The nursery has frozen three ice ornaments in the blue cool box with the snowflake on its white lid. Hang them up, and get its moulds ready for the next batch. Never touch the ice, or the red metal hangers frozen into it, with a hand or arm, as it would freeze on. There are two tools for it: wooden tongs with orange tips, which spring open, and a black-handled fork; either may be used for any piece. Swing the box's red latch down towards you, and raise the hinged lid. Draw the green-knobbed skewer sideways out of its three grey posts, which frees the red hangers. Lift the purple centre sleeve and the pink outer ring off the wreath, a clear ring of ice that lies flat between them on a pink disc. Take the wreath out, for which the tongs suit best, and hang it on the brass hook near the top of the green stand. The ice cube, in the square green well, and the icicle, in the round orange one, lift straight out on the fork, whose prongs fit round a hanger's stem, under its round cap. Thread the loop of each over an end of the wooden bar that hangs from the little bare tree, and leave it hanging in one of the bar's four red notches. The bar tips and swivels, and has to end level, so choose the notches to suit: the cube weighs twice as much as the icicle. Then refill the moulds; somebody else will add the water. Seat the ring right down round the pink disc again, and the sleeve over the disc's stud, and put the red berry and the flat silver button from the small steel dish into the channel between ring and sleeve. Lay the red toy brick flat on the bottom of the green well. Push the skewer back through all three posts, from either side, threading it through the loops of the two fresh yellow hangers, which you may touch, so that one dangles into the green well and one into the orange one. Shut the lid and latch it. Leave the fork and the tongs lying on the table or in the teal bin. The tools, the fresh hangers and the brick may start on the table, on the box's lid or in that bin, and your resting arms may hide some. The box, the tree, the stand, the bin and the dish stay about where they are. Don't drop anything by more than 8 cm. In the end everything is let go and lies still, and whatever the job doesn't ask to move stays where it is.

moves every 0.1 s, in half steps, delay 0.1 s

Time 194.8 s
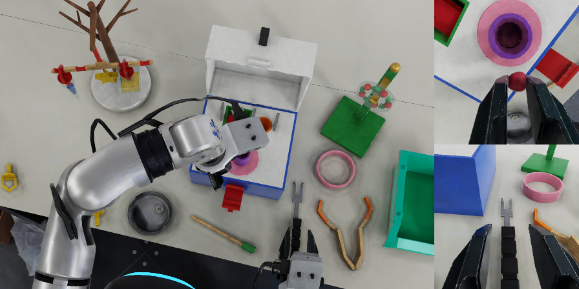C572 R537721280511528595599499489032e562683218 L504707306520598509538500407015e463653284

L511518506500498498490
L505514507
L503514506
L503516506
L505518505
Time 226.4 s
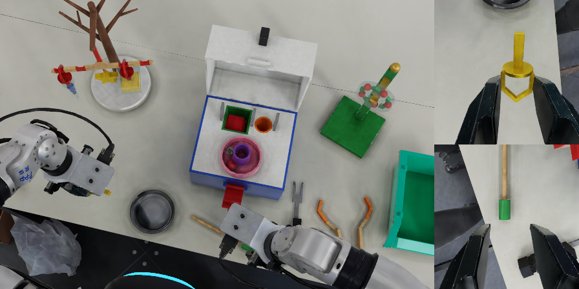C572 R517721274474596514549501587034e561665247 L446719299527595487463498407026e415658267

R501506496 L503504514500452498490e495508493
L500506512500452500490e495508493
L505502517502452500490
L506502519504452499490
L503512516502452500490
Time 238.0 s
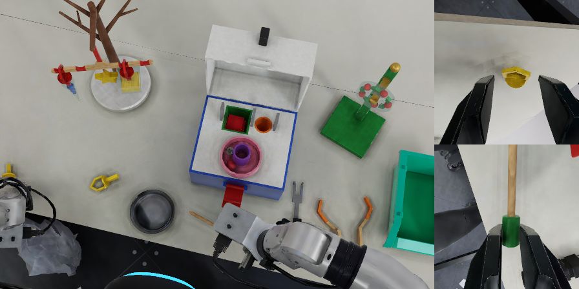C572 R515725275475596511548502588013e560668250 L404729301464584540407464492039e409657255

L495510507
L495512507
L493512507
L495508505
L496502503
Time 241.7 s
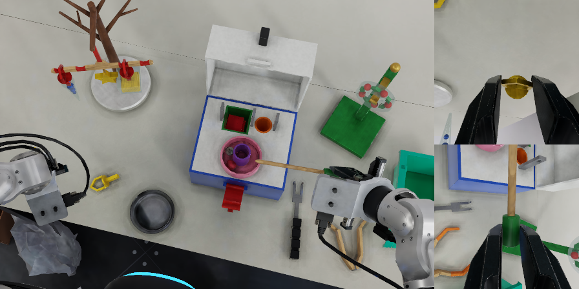C572 R547691301463573557518445582013e564655229 L425713307477593530408490461027e411655259

R548530546512508488490 L553472512502484481490
R554538557513510485490 L566468516501480475490
R544526538510508488490 L547478511501486482490
R544528536510508488490 L551472512500484480490
R545536544510508486490 L560464517502480477490
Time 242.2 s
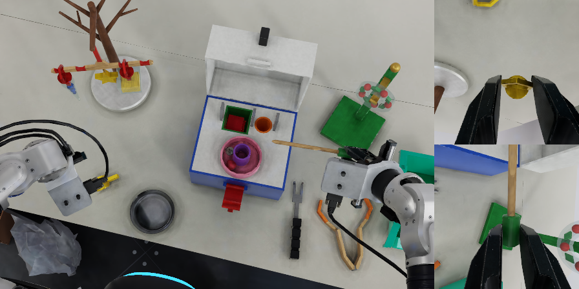C572 R553696310470571564516438576013e564660236 L434709308484595527412499452027e413655263

R544540547508508486490 L567462518501480475490
R544530538506510489490e494536532 L564460516501478475490
R537520532506508491490e493530526 L569454517501478471490
R530510527509506492490 L567456518501480473490
R523502514505504495490 L565454518499480472490e521502526
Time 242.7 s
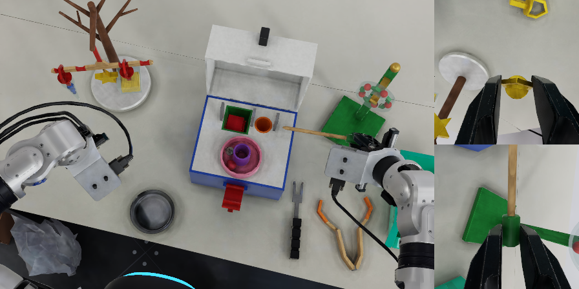C572 R560705318478570568514433573013e563667243 L448701311496597525421512440027e417654268

R513496506 L567450520499478472490
R509492502 L563450518499480472490
R505492503 L563448518499480472490
R505494503 L565446518496478468490
R502494502 L556452516497482472490
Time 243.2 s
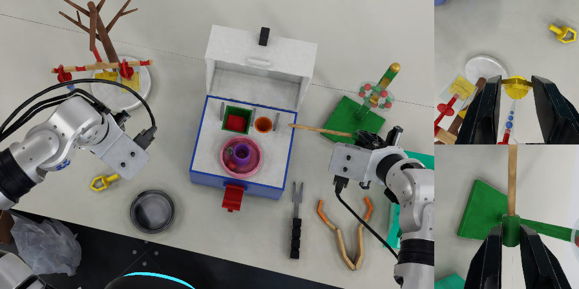C572 R562705319479569569514432572013e562669244 L461693315509597522434523429027e422654274

R502494502 L556452516496480470490
R502496500 L564448516496478468490
R502498500 L551458512497484474490
R502498500 L551460511495482473490
L560460513492480467490e529482511
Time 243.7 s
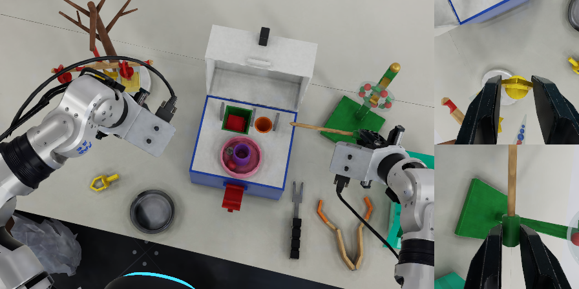C572 R562705320480569570514432572013e562668244 L472686318524595520450530419027e429652279

L578460511490476461490e538484515
L575472510487472462490
L579486507485472464490
L583488506485472462490
L584498504485474464490
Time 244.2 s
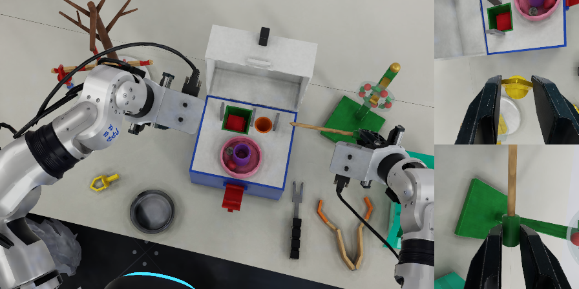C572 R562705320480569570514432572013e562668244 L488682320543589518473531409027e437652282

L584504502487474466490
L564500502491482473490
L561502500491482475490
L567508501491482475490
L565510498492484479490
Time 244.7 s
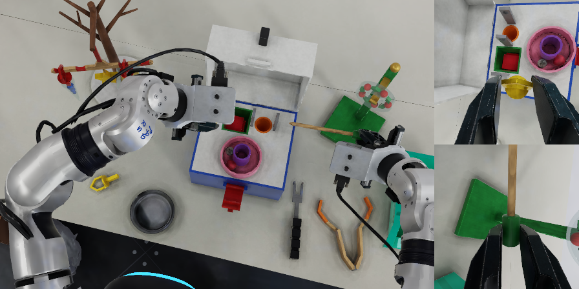C572 R562705320480569570514432572013e562668244 L504687320556581517494525403027e445657286

L555506502494484481490
L549504501495486483490
L545504500495490485490
L537500501497492486490
L531496500498494488490
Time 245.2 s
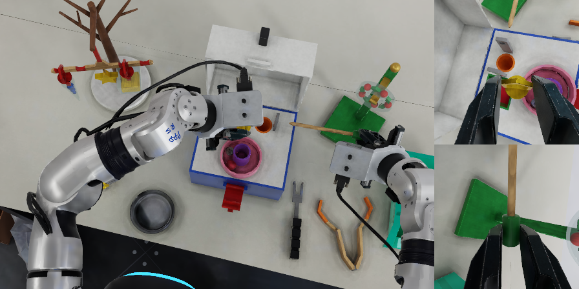C572 R562705320480569570514432572013e562668244 L515692319562576518506519402027e452663287

L526494499498496490490
L524492499498496490490
L522494498498496492490
L522492498500496492490
L522492498500498492490
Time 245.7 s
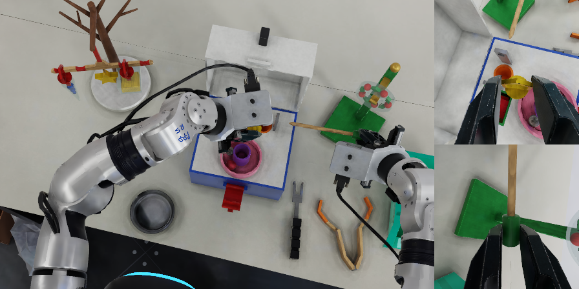C572 R562705320480569570514432572013e562668244 L519694319565574519511516402026e455665287

L520492498498498492490
L516490499501500494490
L512486498501500494490
L510486498
L509486496
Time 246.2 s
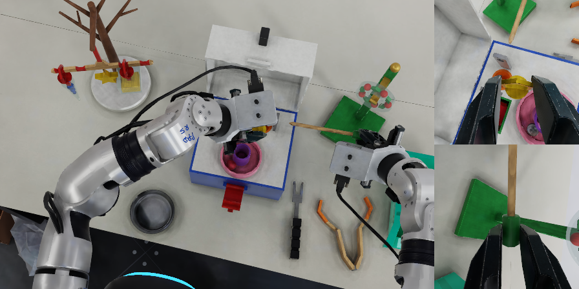C572 R562705320480569570514432572013e562668244 L521695320566573520514515402026e457667287

L507486497
L507486497
L507488497
L506490499
L504492499
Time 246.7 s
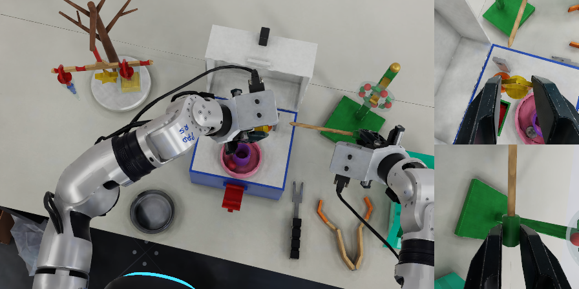C572 R562705320480569570514432572013e562668244 L521694319567572520513514402026e457667287

L502496500
hold
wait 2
R492498502500502498490 L502510512501504496490
R488498502 L507518523503506493490
R486498503 L505520524503506495490
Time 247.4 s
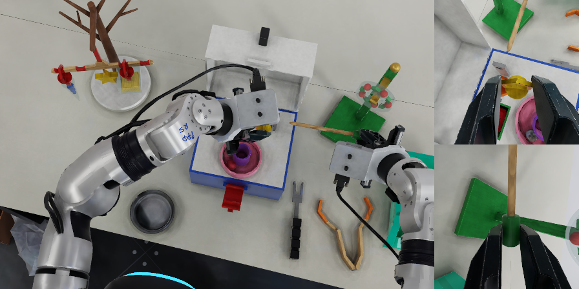C572 R562704320480569570514432572013e563668244 L523694320570570518512514402026e457667287

R488500502500502500490 L499524525
R490498502 L498522523502502500490
R491498504500504500490 L498524521502502500490
R493500503 L497520517
R496502501 L496520513
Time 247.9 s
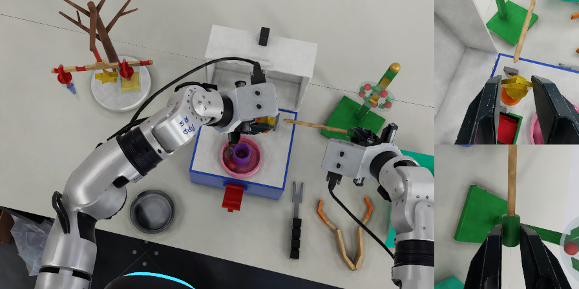C572 R559703320482569570515432571013e563667244 L524697324573567517510514401026e460668286

L496520513
L496522513
L496522513
L494516509
L493512505
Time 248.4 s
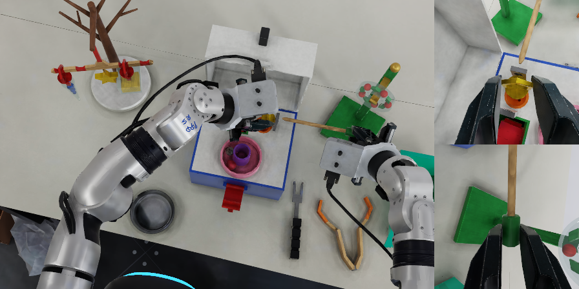C572 R559703321482569570516431571013e563667244 L525699326573566517510514401026e462669286

L494510503
L493510503
L493510503
L494508501
L496506501
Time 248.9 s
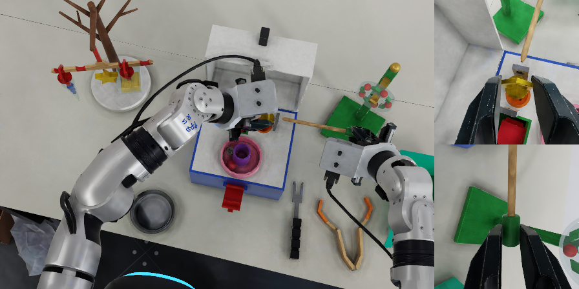C572 R559703321482569570516431571013e563667244 L524700326572567517509515402026e462669286

L496504501
L496502503
hold
hold
hold
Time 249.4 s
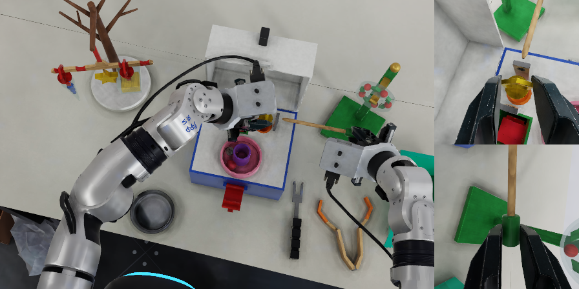C572 R559704320482569570516431571013e563667243 L524701326572567517510515402026e462669286

hold
R494498501
R488498500
R482498501
R478498504
R477498507
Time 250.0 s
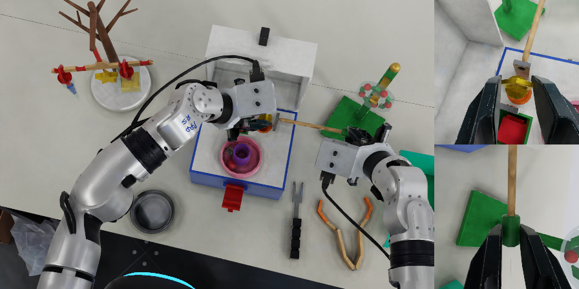C572 R557704320482569570515432571013e563667243 L524701327572567517510515402026e462669286

R475496509
R473494509
R473494507
R473494507
R471496510
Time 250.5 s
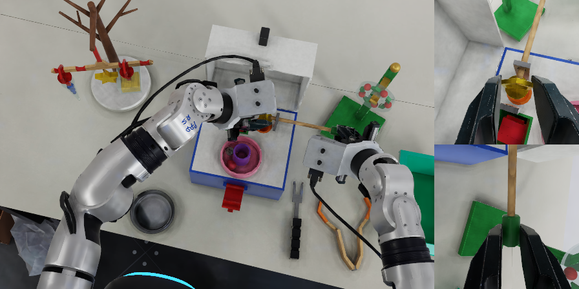C572 R552704321483569570516432572013e563667244 L524701327572567517510515402026e462669286

R481496508
R483494507
R483494505
R481494508
R481494508
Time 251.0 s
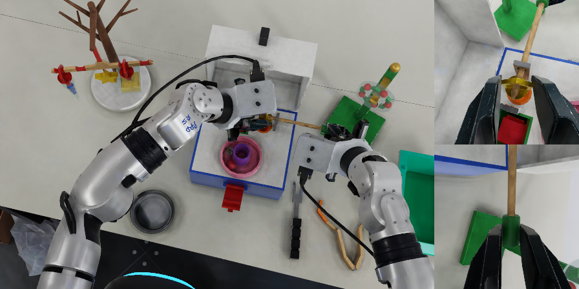C572 R548704322482569570517432572013e562668245 L524701327572567517510515402026e462669286

R479494508
R481494506
R485494505
R491494506
R495494505
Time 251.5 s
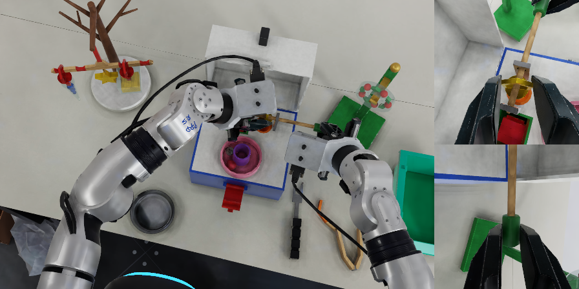C572 R545704323482569570517432572013e562668246 L524701327572567517510515402026e462669286

R497494505
R496494503
R494494503
R496494503
R498496502
R498496502
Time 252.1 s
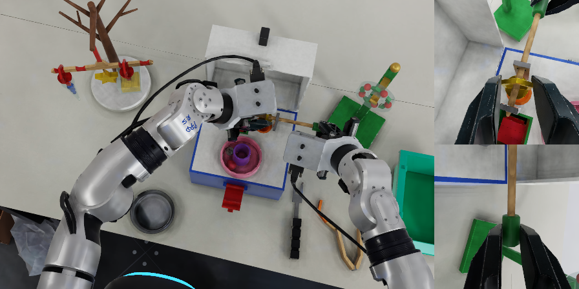C572 R545704323482569570516432572013e562668246 L524701327572567517510515402026e462669286

R498496502
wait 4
L500500500500502500514
L500500500500502500509
L500500500500500500506
hold
hold
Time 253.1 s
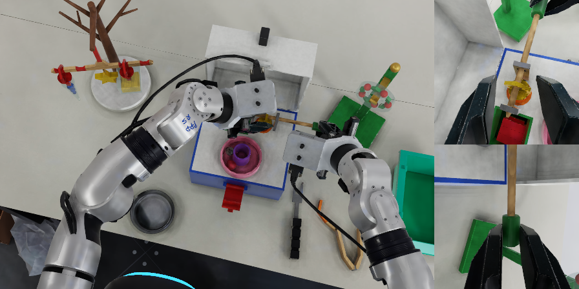C572 R545704323482569570516432572013e562668247 L524700326572567517509515402035e462669286

hold
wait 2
L489482498
L481462496
L469444490499500496500
L466438482499502494500
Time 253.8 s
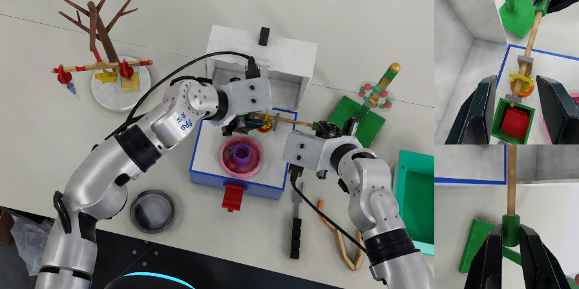C572 R545704323482569570516432572013e562668247 L521697327571568519510516402035e458668286

L450458475498502490500
L441480469495502487500
L441492469495502485500
L443496470497502482500
L440502475497502482500
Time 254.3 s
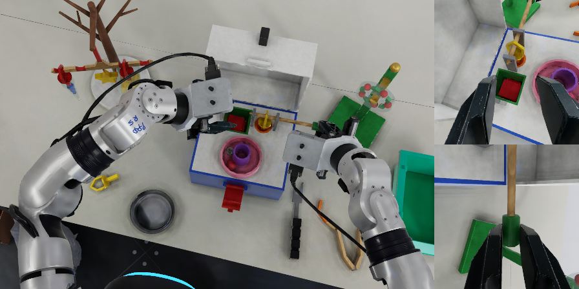C572 R545704323482569570516432572013e562668247 L505693323575564518513513402035e440669284

L437504478497502482500
L439504479497502482505
L437508482497500484505
L436510484497500484500
L436510484499500484500
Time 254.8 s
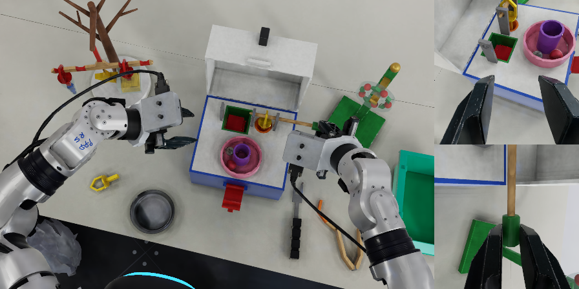C572 R545704323482569570516432572013e562668247 L490698319579559517515508402039e426674278

L435512482499500484500
L436512484499498484500
L436512484497498486500
L434514484497496486500
L432516485500494488500e471512455
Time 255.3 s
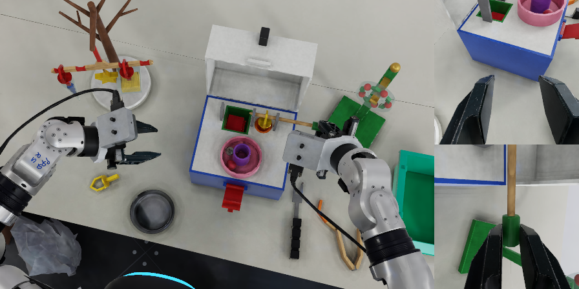C572 R545704323482569570516432571013e562668247 L474705315583553517518503402039e416676267

L434518484500494488500e475512454
L432518487504492489500
L430520485504492491500
L430526483503492493500
L434526484502490491500
